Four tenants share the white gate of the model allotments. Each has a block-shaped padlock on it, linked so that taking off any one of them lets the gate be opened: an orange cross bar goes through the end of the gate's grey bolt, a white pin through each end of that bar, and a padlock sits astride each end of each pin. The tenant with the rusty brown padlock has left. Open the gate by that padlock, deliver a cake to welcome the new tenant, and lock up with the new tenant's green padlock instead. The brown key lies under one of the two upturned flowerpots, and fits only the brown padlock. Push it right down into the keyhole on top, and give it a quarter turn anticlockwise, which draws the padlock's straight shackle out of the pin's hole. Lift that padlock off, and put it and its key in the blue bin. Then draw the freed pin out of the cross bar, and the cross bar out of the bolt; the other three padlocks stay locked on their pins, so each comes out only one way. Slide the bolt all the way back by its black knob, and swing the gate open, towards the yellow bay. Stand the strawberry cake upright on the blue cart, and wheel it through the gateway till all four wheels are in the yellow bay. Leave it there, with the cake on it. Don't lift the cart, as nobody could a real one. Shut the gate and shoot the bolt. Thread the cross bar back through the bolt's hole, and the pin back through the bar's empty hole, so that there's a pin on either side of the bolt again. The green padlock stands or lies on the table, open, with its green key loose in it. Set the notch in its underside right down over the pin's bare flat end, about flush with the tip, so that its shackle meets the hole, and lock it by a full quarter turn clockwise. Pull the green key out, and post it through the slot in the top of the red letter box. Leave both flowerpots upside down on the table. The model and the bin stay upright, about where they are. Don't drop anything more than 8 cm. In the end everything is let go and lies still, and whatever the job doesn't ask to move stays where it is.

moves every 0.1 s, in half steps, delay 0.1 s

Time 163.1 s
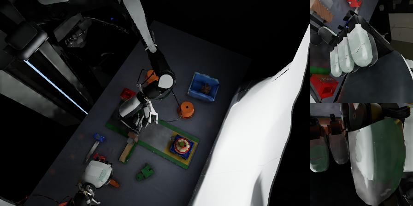C569 R443708249455587522456500410014 L485686296507597477402502478027

R501450504 L510454501
R505428518 L527448508498484499500
R505422525 L549458524500470500500
R506444548 L579468548506450500500
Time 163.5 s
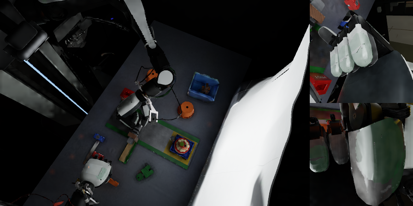C569 R444700251454587521456498410014 L485679296507598479404501473028

R510466568 L600468563508438501500
R511484592501500498490 L610468569506432502500
R514492609 L612474571505430504500
R514494616 L595484564506442502500
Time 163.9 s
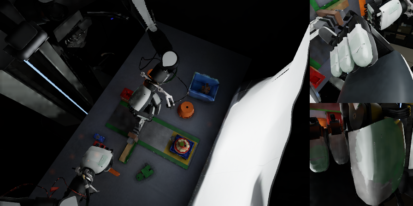C569 R446694263456587521454498411014 L500674305509599489421501439028

R512496615503496497490 L580488553504454501500
R513496617 L580492553503452503500
R512496619 L585496556503446505500
R512496607503498497490 L579496555503450503500
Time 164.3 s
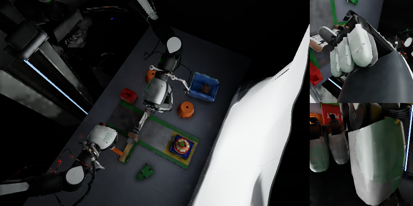C569 R449694283457588521454498411014 L514673314507600496445501417028

R511496592 L572498552503456503500
R503496556 L577502556503452505500
R500496525 L587506563502442507500
R500498506 L601514572502434507500
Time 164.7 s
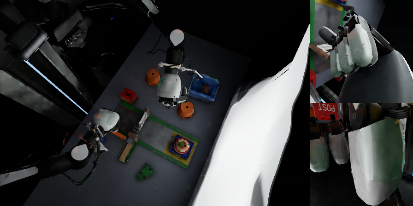C569 R450694297457588521456500410014 L526673322502600499473500404028

L604518575501432509500
L592518567502440507500
L579514556501450504500
L546508533499472502500
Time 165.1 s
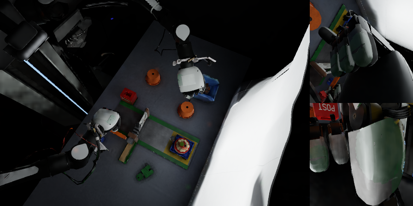C569 R451694297457588521455500411014 L543676334495600499515500401028

L522502517501490498500
L505500504
L504500501
L505500504
